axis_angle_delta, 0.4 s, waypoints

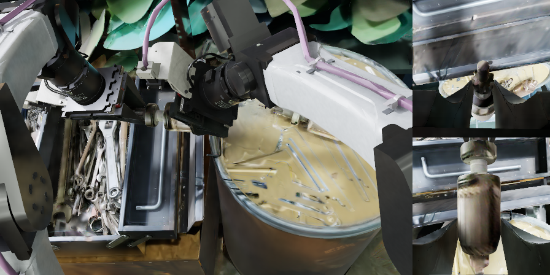R 383 94 116, 17 68 -71, 98 -9 15, 49. L 394 199 108, 11 -23 -97, 99 -9 13, 23. Camera -1 7 697, 51 11 -86, 5 -99 -9

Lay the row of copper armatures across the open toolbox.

right position: 3.5 13.8 -1.8; rotation: -0.35 -0.78 0.53 9.7; gripper: 0.5
left position: 2.0 13.8 -1.4; rotation: -0.07 -0.81 0.58 10.3; gripper: 0.0
